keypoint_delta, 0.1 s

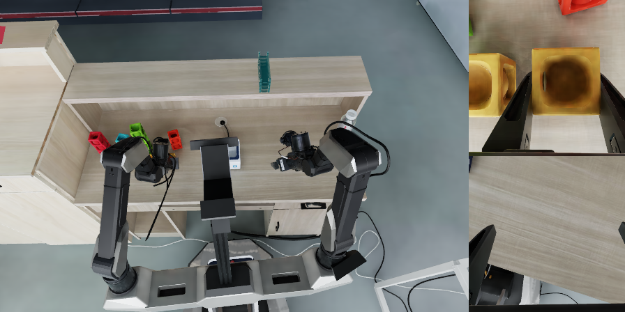R 173 968 536, -23 82 52, 95 6 32, 106. L -304 1081 605, 0 76 65, 100 0 0, 44. Camera 1108, -2 87 50, 100 2 0

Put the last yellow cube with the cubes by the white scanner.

L499502499486500500515500500
